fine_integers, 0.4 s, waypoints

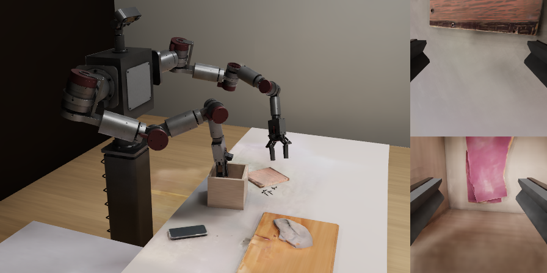R 422 -21 80, 10 19 -98, 16 -97 -17, 65. L 589 327 59, 21 -42 -88, -75 51 -42, 82. Camera 933 -1681 912, -32 88 -34, 94 34 0
42151,-2078,8015,-29486,-2179,-1741,6547,58867,32670,5896,13555,-27276,7668,8161

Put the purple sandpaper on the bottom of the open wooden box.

42066,-1916,10165,-29325,-2141,-2149,6035,58865,32647,5899,13555,-27267,7675,8255
